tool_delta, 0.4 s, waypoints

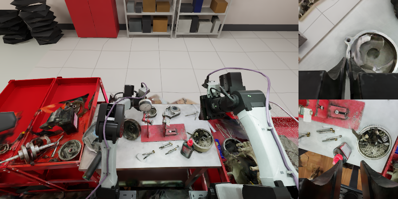R 243 548 376, -25 83 51, 96 13 26, 28. L -24 797 622, 65 59 48, 67 -15 -72, 5. Camera 829, 0 76 65, 100 0 0

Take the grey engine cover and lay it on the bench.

R500501501499500500501 L498502495500497499516
